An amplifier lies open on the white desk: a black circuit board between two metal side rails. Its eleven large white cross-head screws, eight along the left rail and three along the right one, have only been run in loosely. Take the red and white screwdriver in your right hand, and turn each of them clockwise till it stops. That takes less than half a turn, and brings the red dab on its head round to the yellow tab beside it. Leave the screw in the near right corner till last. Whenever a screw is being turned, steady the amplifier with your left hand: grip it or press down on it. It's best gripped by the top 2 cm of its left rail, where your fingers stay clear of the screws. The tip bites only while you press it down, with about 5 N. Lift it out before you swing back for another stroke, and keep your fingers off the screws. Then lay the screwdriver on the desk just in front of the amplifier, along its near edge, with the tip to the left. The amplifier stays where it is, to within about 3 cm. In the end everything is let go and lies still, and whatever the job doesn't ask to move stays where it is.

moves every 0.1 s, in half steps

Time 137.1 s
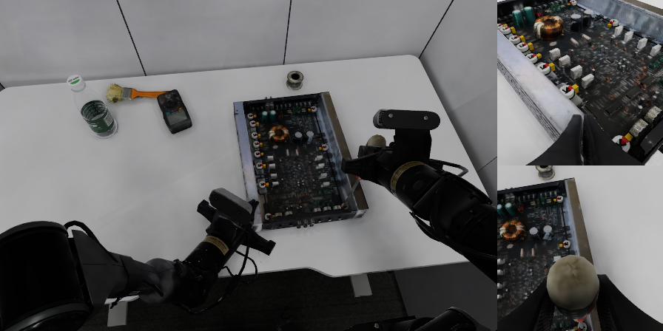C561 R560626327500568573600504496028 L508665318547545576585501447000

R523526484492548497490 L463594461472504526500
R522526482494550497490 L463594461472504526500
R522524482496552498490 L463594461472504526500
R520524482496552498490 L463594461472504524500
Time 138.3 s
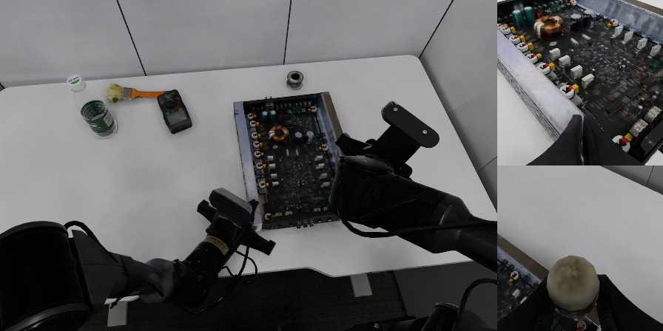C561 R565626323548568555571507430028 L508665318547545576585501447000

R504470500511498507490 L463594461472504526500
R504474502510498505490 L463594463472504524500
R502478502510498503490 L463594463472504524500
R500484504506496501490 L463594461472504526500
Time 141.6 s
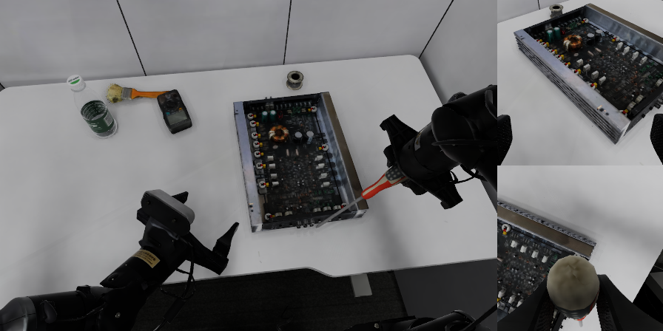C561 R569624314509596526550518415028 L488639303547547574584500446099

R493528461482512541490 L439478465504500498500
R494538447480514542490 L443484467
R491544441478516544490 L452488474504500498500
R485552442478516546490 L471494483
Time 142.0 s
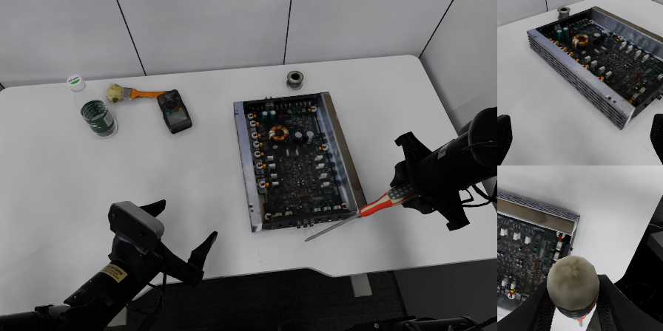C561 R570630306491598515538517409028 L479637298548546575585499447099

R483560446478516546490 L485496493
R476570458478516546490 L492498497
R473576470480516544490 L494498497
R475558488487512533490 L494498497
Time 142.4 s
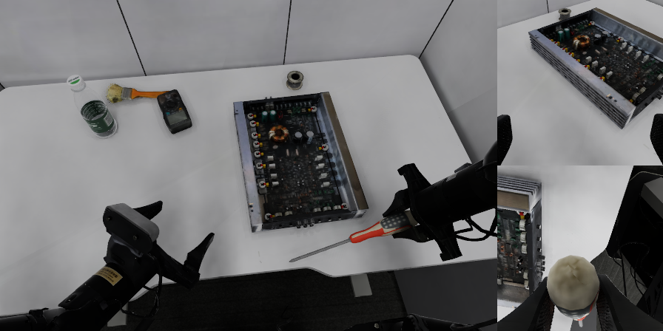C561 R567640297470595502527511404028 L479636298548545575585499447099

R478562504487512529490 L494500497
R481572516487512529490 L496500498
R480576518487514529490
R482582521488514527490
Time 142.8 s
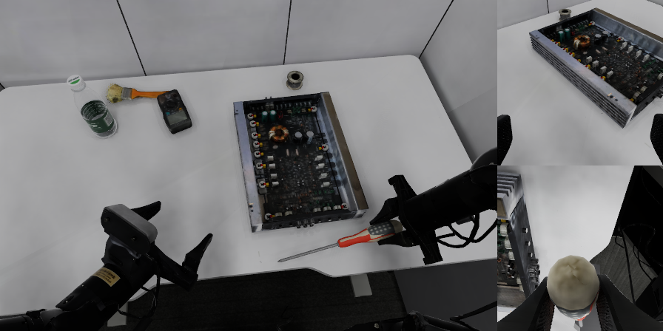C561 R565652297458591497522506403028 L478636298548545576585500447099

R486584523486516523490
R488586523486516521490
R490564521491514515490
R492558517493512511490
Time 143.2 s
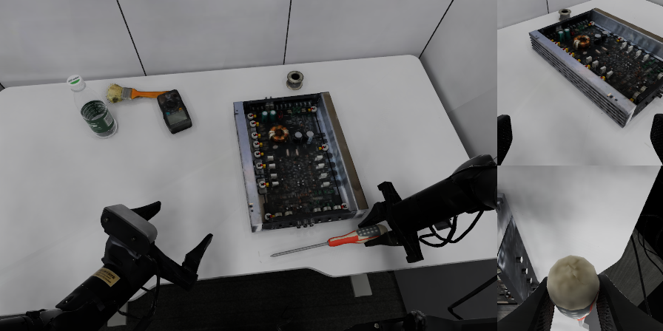C561 R563663300450586492517501401028 L478636298548545575584500446099

R495552512493510509490
R495550510493510507490
R496544506496510506490
R496536504496508504490
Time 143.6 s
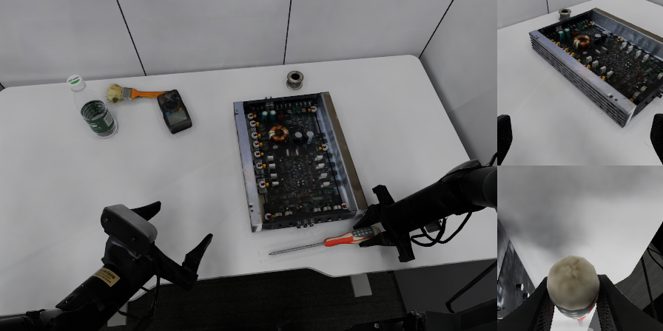C561 R563670301448585491516499401028 L478636298548545575584500447099

R496532502498508504490
R496524500498508504490
R496522500498508502490
R496524498498508502490
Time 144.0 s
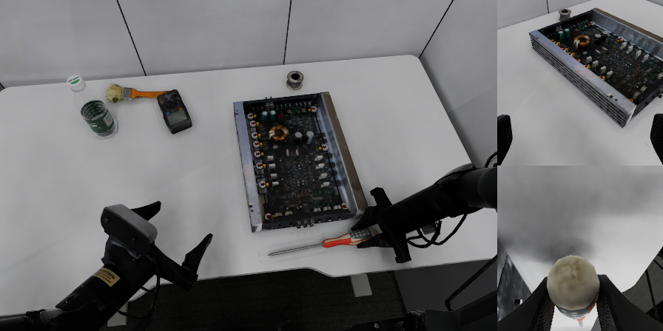C561 R563673302448585491515499401028 L478636298548545575585500447099

R496524498498508502490
R496522498498506504490
R496520498498506504490
R496514498498506504490
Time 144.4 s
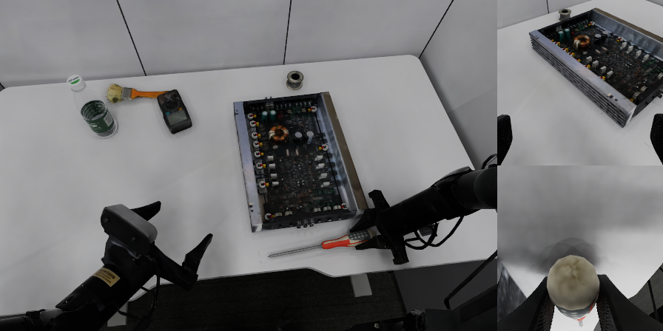C561 R563676302448585491516499401028 L478636298548545576585500447099

R498510500498508502490
R498508498498508502490
R496508498498508502490
R496508498498508502490
R498508498498508502490
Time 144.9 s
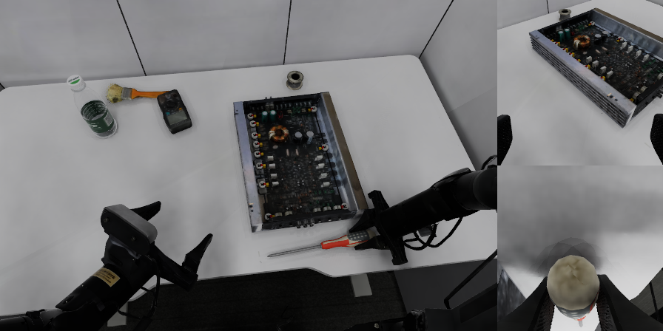C561 R563676301447584491515499401028 L478636298548545576585500447099

R498506498498506502490
hold
hold
hold
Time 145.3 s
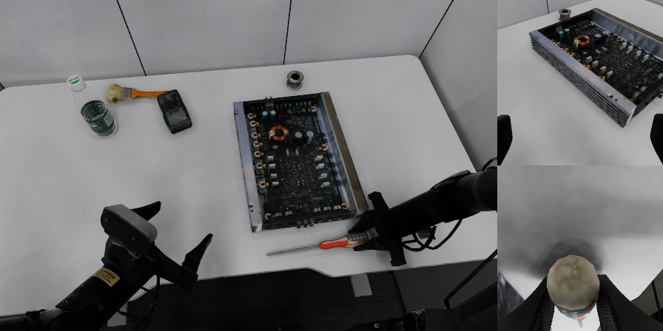C561 R563677301446584491513498401028 L478636298548545576585500447099

hold
R502500502500500500516
R502500500500500500516
R500500500500500500514
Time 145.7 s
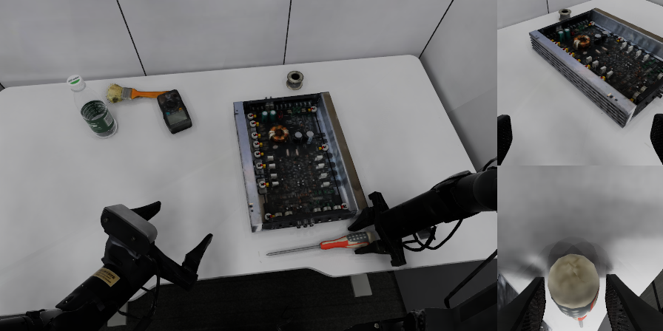C561 R563677301446584492512498401042 L478636298548545576585500447099

hold
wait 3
R504486500
R510472501
R518448504
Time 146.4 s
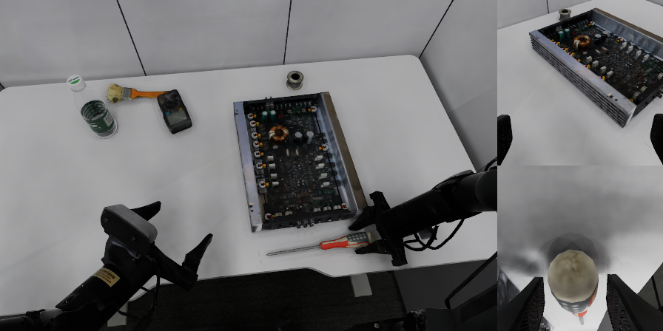C561 R563675301446584492511498401043 L478636298548545576585500447099

R526428506
R530414505
R532406503
R530414501
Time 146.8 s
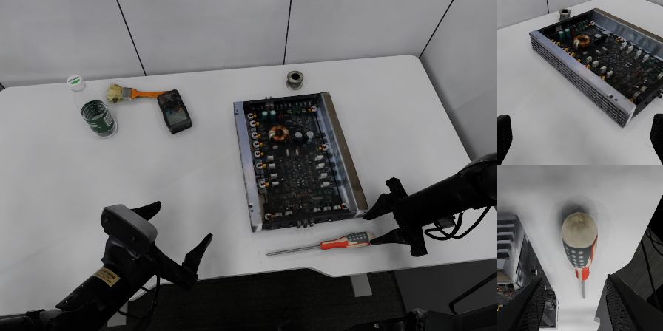C561 R567662303445583493512499401043 L478636298548545576585500447099

R528422498
R518450496
R510472497
R506486497
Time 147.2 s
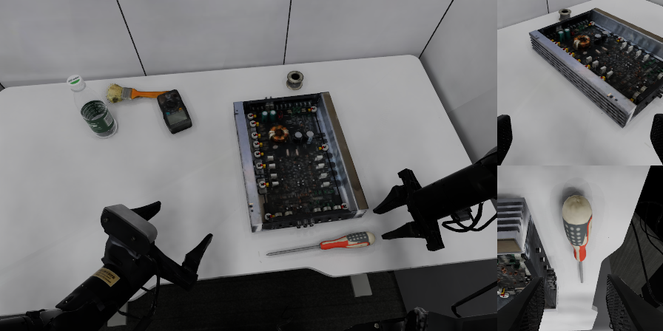C561 R570656303445583492512498401043 L478636298548545576585500447099

R506490499
R506492501
R506492501
R504494500
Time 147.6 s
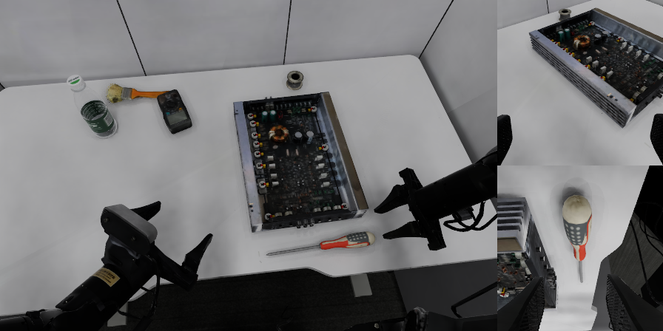C561 R570655303446583492512498401043 L478636298548545576585500447099

R502496498
hold
hold
hold
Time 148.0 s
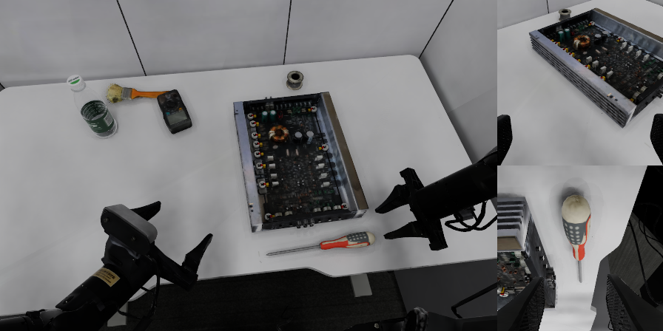C561 R570655303446584492513498401043 L478636298548545576585500447099

hold
hold
hold
hold
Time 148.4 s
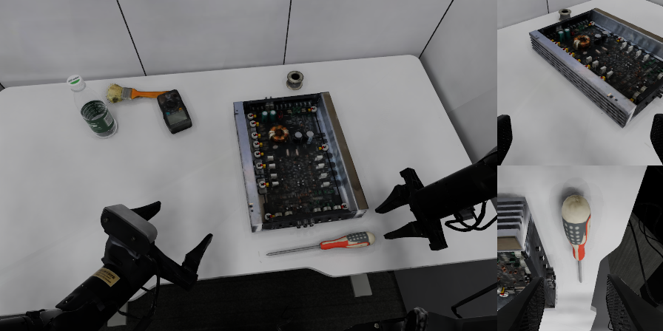C561 R570655303446584492513498401043 L478636298548545576585500447099

hold
hold
hold
hold
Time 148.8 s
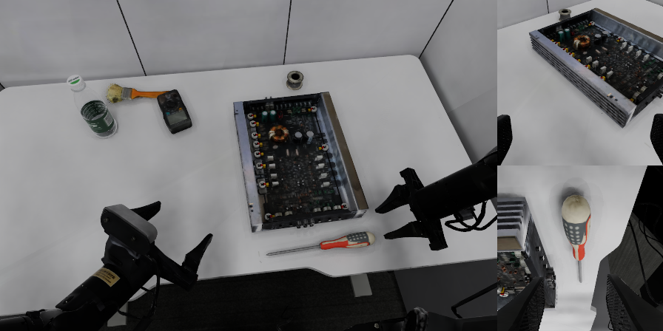C561 R570655303446584492513498401043 L478636298548545576585500447099

hold
hold
hold
hold
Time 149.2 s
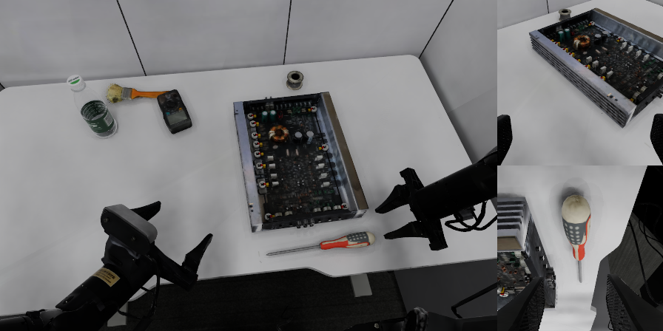C561 R570655303446584492513498401043 L478636298548545576585500447099

done
